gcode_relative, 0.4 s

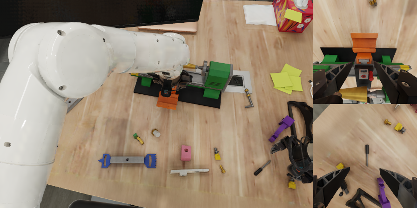R 303 -414 73, 5 14 -99, 75 65 12, 80. L 534 -9 124, 28 -2 -96, 8 100 0, 57. Camera 81 -15 802, 47 6 -88, 13 -99 0

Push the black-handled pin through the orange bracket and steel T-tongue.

T1 G91 G1 X-1.7 Y3.6 Z-0.3
T2 G91 G1 X-1.1 Y5.2 Z0.2 A0.0 B0.0 C0.0 S57.0
